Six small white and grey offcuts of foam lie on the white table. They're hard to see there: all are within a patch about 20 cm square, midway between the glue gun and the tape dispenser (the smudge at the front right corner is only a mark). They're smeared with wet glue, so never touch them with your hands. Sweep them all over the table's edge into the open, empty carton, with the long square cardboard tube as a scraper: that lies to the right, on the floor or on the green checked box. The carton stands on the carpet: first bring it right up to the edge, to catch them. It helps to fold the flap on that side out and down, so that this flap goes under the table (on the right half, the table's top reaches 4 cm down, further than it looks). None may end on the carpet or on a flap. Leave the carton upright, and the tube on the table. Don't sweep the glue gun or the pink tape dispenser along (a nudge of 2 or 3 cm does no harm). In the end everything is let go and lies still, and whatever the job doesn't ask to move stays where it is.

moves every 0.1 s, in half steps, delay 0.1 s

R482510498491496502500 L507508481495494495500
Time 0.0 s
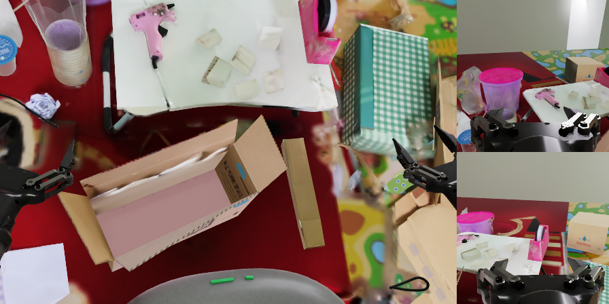C566 R626669333466527590594499535097e627654178 L465670320522527594598499478097e474645161

R464520495481494503500 L514518462491486487500
R444520494475490502492e559486511 L521522448486480482492
R436522494472488503492e572486518 L525522442484478482492e543460445
R450518494481488501494 L523512458491486487495e511458457
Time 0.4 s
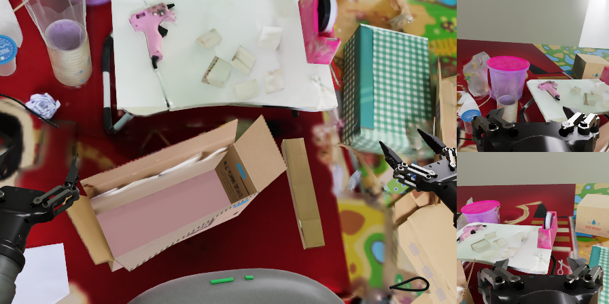C566 R619674331462539584592508538093e633653180 L467675312513534593599488490093e482642155

R452516496481490501493 L525516457489488487493
R444526494472490503494 L524522446486482482494
R453512498481490503500e621450535 L521516456489486485500e511456464
R453524490478486498494e669406559 L521514458489484485494e495448464
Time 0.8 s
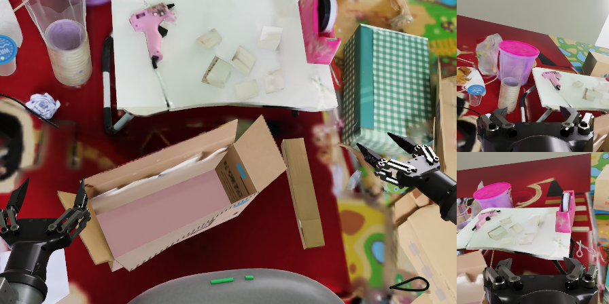C566 R609678331456551574589518541084e647650186 L471680302506541591597477504085e489634146

R444534486471486499495 L526522447485482484495
R458532485479486495500 L525518457489486487500
R458530487478488497494e587430590 L521514458489486485493e504456474
R447534489471490501494e586422619 L524520446486480482494e500444469
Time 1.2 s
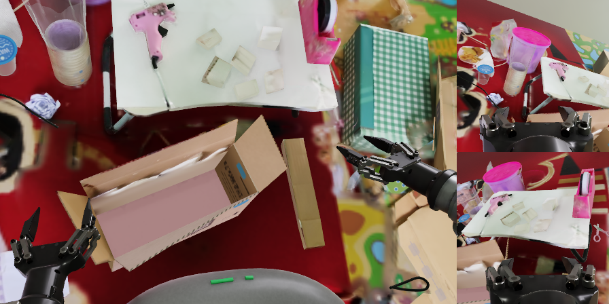C566 R599682329450561562586527543079e672635200 L474684292500548587593468518079e493625140

R463528491478488497500 L523518456489486487500
R466532487478488498494 L522516460491486485494
R455532489475490502495e531452599 L518520453487482484494e497454481
R465530491478492498500e526452593 L520518455489484485500e476452481
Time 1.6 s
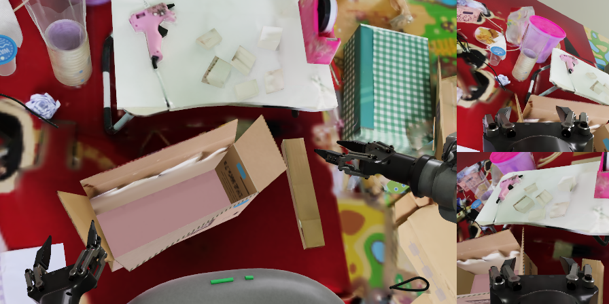C566 R588687328444569547582537544071e682625219 L478688283494556582586461533072e495617135

R474532487480492497494 L521512466492490490494
R476528488484494500495 L516512471492490492495
R482522491487496501500 L514508477494492490500e470474495
R485518492490496499500e504478542 L511506482496494493500e447474497
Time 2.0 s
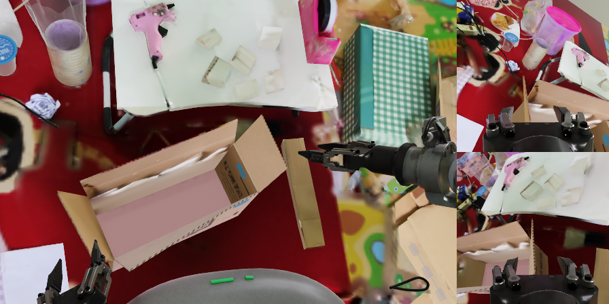C566 R582691327442574535580543543065e685619234 L480691275492562578579456543065e494610132

R491514496490498498500e503478538 L510508484495496495500
R493514494492498498500 L510504486495496495500
R495512495 L504502491e454484503
R490508498494498500500e500488523 L506502491499496498500e441482506
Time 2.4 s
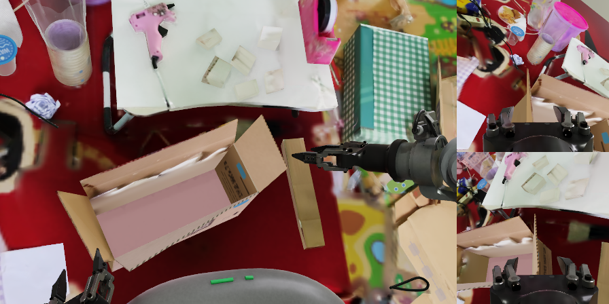C566 R580693326442576530579544542065e685616240 L482693272491565576576455547065e488606132

R486506499493498502500e500484531 L511506488497498495500
R492510498494498500500 L510506486495496495500
R498512493 L504502493
L504498499e481494503
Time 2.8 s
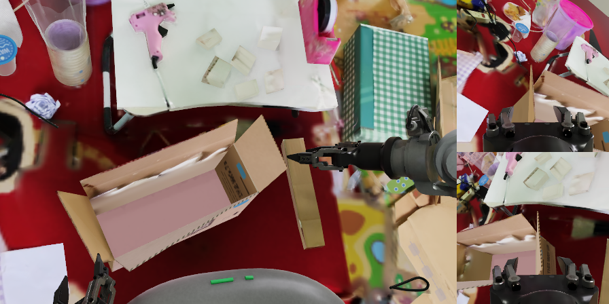C566 R577694325441576526578547541065e685615244 L483694270491566574574455550065e481604132

Le479494503
hold
hold
hold
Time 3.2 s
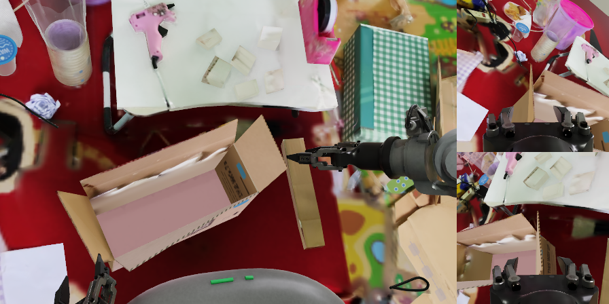C566 R577694325441576526578547541065e684616245 L483694270491567574574455550065e479605133

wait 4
R490520506500500500491 L498518516500500500493
R481542512500500502492 L498536532500500500493
R468554513498500501483 L495550544500502500485
R464558513498500501487e474524539 L494554548500502500488e471576542
R470542511500500502491e484504539 L493542535500500502492e473554534
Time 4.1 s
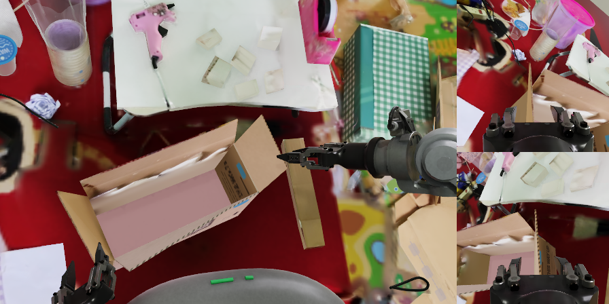C566 R573702328440576526578548541050e681621247 L483700277491566574574454550053e478615137

R479540503498500500482 L496538532500500502483
R474542504498500500483 L496540538500500500485
R478528507500500500470 L495530530500500500470
R488514505500500500478e495488528 L495520513498500500477
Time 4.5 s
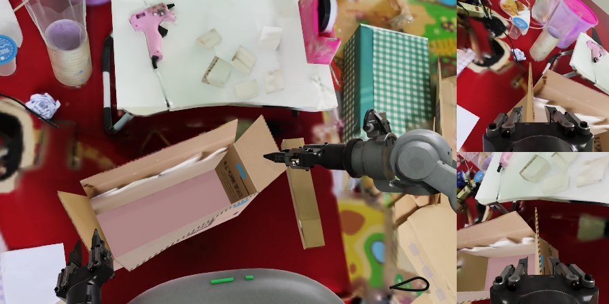C566 R567710329440576525578549540028e677624253 L482707285491566575574454550032e475625144

R499504504500500498477e502478523 L497512503498500500479
R507506498499500498487 L497504503500500502489
R505504495
R499500496
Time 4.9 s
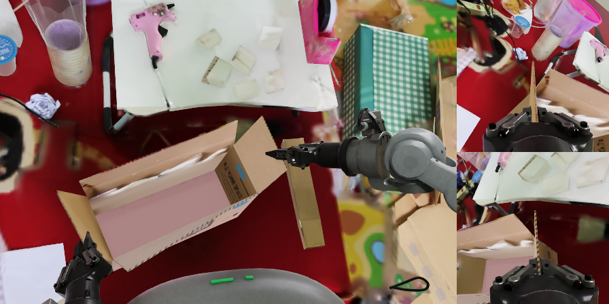C566 R567711331440576525578548540003e677623256 L481709286490567574573455550008e475628145

R499500496
R499500496
R499498496 L502500500500502500493
R499496496 L502498500500502500493
R500492492502502500498 L500494502500502500494
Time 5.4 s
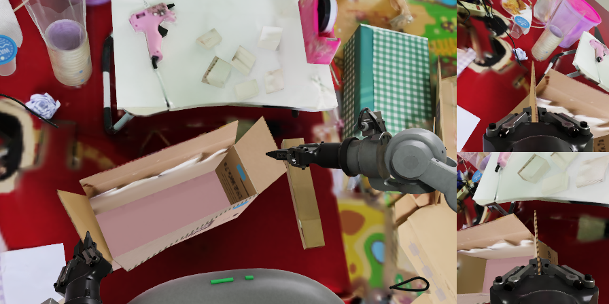C566 R567711330440576525578548540003e677622256 L481709286490567574574455550008e474628145

R501486488502506500498e514474503 L497490503500504500494e479492503
R501488480500512502498e517470498 L490488514502510499494e462492511
R503490474502514500498 L486488523502516499494
R503498474502514500498 L483496527502516500494
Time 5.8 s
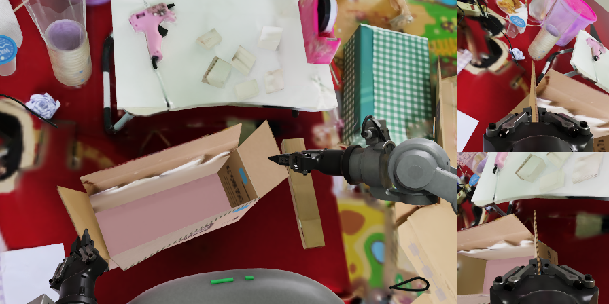C566 R568710327442576529581548535003e679619255 L480708288495567574576455546008e470627147

R500500477501512502498 L483502527502514500494
R498502485500508502509 L489506520500510500494
R496504491 L493506513500506500494
R496502499500502500514 L496502507
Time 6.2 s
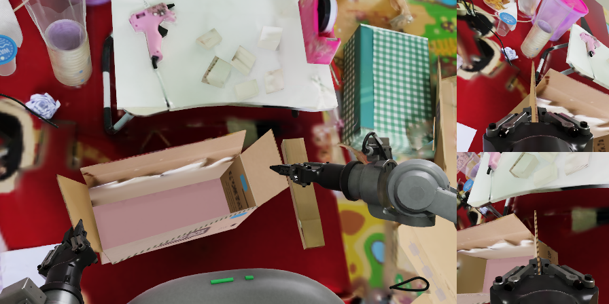C566 R569711323444576534583548528003e681618252 L477709292501567575580455539008e463627150

R496502499500500500514 L500504502
R500496498502500500531
R509490498502500499524
R526470488500500498523
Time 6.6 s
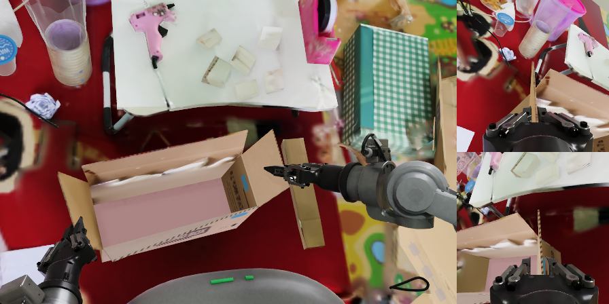C566 R568710322444575534582549528029e681617251 L477709293502566575580454538008e463628151

R542452482500500498512
R540456489502502499506
R523452489503502497500
R510440486503500495500
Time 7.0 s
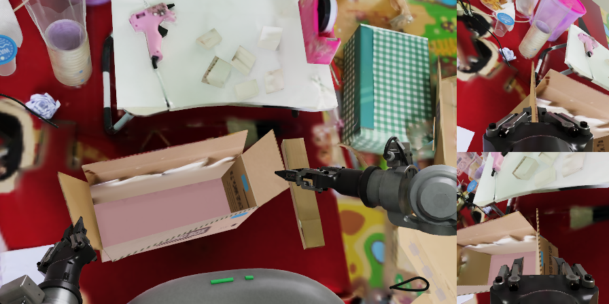C566 R574703318444576534583549528046e685611248 L477709293502566575580454538008e463628151

R476452496504500491500
R447472507505500489500
R425478504501498494500
R422482507503498495500
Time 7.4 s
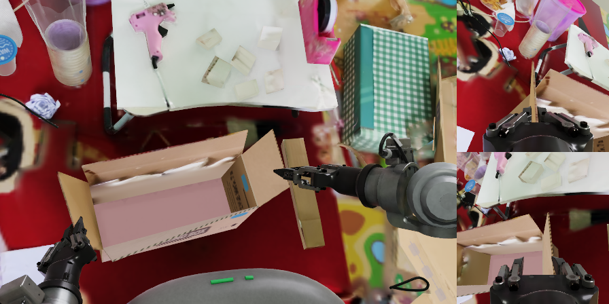C566 R569696317450579535586542527046e684612251 L477709293502566575580454538008e462628151

R423490511504500493500
R418492508502500492500
R443494504
R445500505503498497493
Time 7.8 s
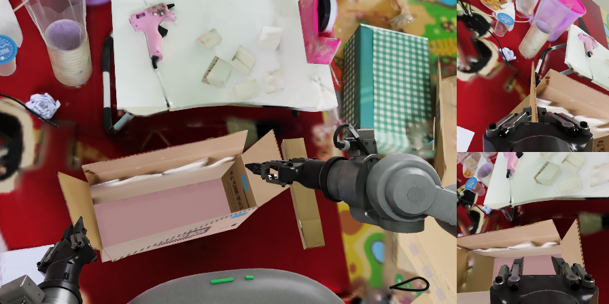C566 R555694318454581536588537528046e673623261 L477709293502566575580454538008e462628151

R446512509502502490493
R434508508502500492495
R443504506
R457506508503500497495
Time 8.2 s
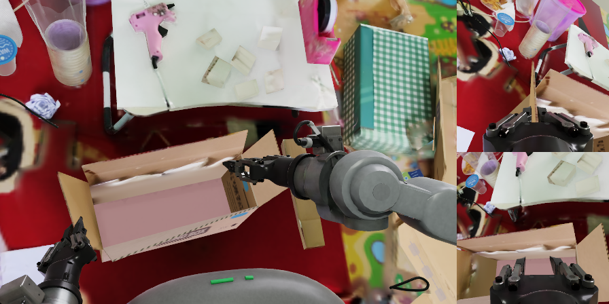C566 R544696319458583537590533528040e663631268 L477709293502566575580454538008e462628151

R469506507503502495495
R474504506
R478502507501500496500
R485502509
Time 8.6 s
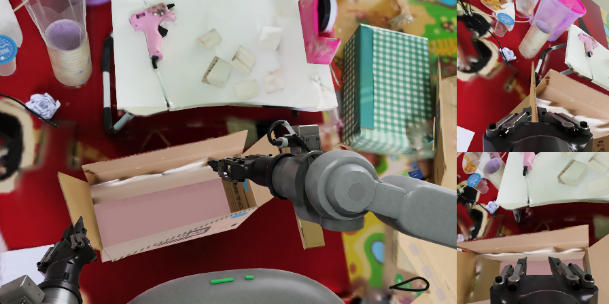C566 R538697319461584537591530528035e656635272 L477709293502566575580454538008e462628151

R484502506
R488504505
R490502506501500496500
R492500506
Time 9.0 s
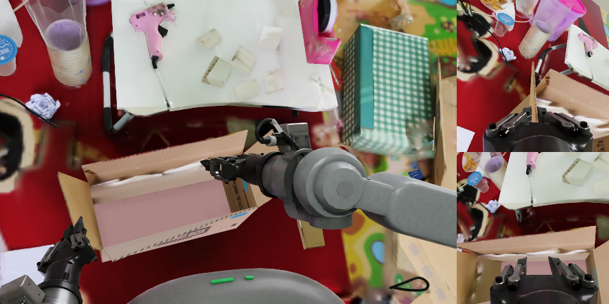C566 R535698320462585537591529529035e652636274 L477709293502566575580454538008e462628151

R492500506
R499502506
R500500506
R501500504
